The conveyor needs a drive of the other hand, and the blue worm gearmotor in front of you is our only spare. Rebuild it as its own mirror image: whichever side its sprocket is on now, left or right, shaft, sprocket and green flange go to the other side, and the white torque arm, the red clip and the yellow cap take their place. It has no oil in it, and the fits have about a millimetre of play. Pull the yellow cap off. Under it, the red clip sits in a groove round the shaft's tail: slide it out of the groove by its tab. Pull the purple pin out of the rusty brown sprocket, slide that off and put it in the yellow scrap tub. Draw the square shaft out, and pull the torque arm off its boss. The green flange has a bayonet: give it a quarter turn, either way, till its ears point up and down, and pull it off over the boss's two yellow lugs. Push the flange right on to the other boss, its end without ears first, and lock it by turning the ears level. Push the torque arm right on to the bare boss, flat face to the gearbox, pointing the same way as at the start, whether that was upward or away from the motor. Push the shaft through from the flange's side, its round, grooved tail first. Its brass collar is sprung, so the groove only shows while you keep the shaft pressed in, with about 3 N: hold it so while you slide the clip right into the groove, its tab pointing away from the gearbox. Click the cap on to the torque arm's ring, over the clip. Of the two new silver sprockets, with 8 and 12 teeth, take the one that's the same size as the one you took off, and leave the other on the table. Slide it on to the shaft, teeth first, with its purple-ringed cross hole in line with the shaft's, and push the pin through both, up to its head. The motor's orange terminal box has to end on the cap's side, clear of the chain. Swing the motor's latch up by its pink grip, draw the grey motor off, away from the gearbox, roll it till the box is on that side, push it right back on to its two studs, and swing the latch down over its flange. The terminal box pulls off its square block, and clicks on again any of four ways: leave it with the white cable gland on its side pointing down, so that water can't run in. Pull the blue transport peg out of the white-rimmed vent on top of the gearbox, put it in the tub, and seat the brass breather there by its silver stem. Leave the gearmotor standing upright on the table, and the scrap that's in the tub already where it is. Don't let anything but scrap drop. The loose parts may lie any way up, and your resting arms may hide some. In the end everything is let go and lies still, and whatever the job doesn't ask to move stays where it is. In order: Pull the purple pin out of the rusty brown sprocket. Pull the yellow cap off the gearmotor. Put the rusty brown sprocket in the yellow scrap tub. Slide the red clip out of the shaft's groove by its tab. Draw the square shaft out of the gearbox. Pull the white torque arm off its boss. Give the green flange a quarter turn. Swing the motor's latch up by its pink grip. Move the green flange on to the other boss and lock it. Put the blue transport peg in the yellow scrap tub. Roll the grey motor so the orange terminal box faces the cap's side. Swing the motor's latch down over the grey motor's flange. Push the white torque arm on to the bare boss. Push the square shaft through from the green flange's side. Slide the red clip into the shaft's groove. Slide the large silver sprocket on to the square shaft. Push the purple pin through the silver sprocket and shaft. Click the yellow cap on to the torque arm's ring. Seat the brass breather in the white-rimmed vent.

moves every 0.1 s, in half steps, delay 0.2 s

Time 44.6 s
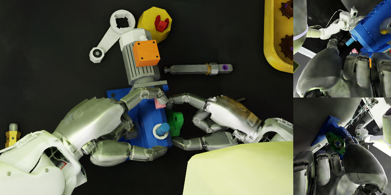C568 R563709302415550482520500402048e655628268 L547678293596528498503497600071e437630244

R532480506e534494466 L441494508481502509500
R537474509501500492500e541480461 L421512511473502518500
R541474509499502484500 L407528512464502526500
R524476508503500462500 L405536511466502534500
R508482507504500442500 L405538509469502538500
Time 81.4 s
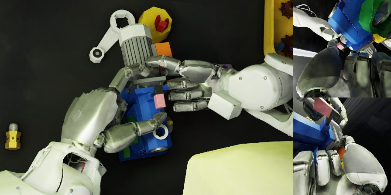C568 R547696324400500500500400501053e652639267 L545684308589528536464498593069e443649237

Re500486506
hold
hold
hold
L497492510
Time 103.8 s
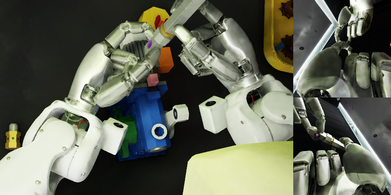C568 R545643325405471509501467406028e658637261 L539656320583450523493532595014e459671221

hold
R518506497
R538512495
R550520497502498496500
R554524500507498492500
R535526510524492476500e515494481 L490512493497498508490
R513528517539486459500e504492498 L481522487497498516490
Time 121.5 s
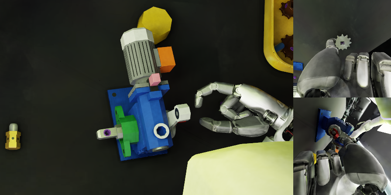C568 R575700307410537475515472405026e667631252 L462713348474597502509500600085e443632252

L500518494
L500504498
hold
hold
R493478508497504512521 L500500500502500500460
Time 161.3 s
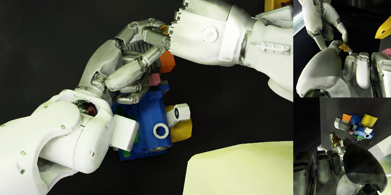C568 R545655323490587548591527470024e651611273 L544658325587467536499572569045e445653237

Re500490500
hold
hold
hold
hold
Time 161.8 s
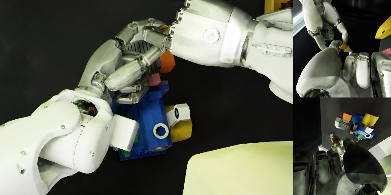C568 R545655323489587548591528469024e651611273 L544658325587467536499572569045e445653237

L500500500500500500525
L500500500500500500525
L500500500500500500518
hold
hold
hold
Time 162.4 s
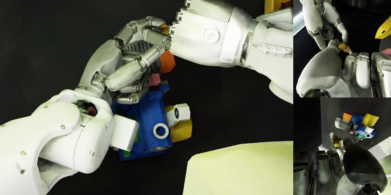C568 R545655323489587548591528469024e651611273 L544658325587467536499572569063e445652236

hold
L491510489
L481520479
L470528472
L462532465
R501506490492502499490e498484500 L444516472
R501512482484504501490e500484500 L427498483
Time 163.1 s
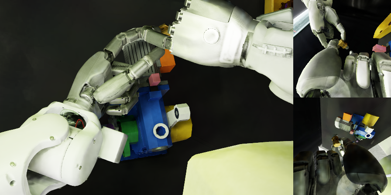C568 R545655323489587548591528469024e652611273 L539662320587467536499572569063e441649232

R502518466476506502490 L418470496
R503524454468510504490 L417448506
R504534438460510505490 L452438521
R505542424452510505490 L490434529
R513546427450510505490 L506448524
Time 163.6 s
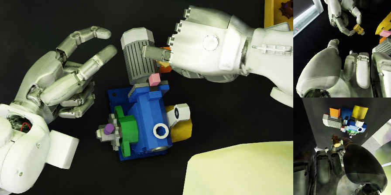C568 R545660314489596527588522458024e652611272 L521655318587467536499573569063e432636223

R519548431450510505490 L509464519
R524544446456508503490 L505482510
R527540460464504504490 L502496504
R517536479482502503490
R506534494
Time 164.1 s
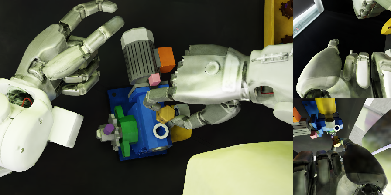C568 R550672296486598484583503445024e656617269 L522645323587467536499572569063e432634225

R502518498
R500504500
hold
hold
hold
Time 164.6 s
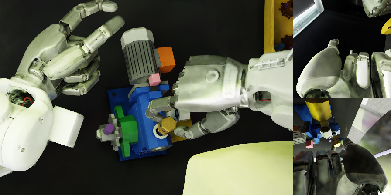C568 R552678294485597480583501444024e657620267 L522645323587467536499572569063e432634225

hold
R500506500498502500490
R502510500
R500514500
R500518500
R500520498
R500520500
R500512500
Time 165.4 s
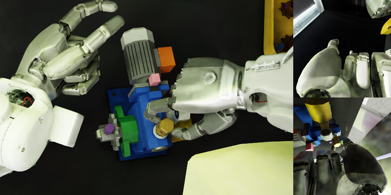C568 R552680294485597479582500443024e657621268 L522645323587467536499572569063e432634225

hold
hold
hold
R500500500500500502526
R500500500500500502526
R500500500500500500518
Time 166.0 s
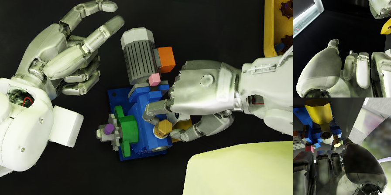C568 R552683294485597479582501443024e657622268 L522645323587467536499572569063e432634225

hold
hold
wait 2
R510484505
R519470509
R535460510
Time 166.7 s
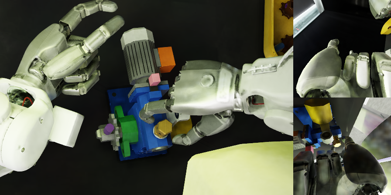C568 R552682294484596479582501443043e658621267 L522645323587467536499572569063e432634225

R549456509
R568464505
R582474500
R568482501
R550488499
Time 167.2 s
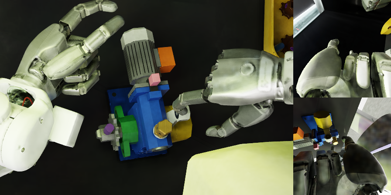C568 R566673296484596479582501443043e665617259 L522645323587467536499572569063e432634225

R524494500
R506498500
hold
hold
hold
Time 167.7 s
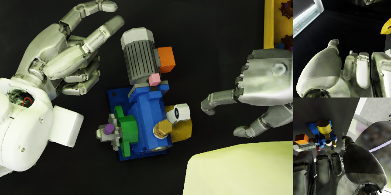C568 R574670296484596479582501443043e670615251 L522645323587467536499572569063e432634225

hold
hold
hold
hold
hold
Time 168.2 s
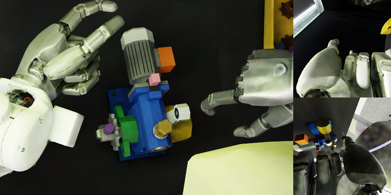C568 R574670296484596479582501443043e670615251 L522645323587467536499572569063e432634225

hold
hold
hold
hold
hold
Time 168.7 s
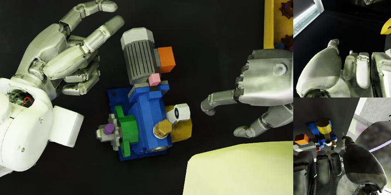C568 R574670296484596479582501443043e670615251 L522645323587467536499572569063e432634225

done
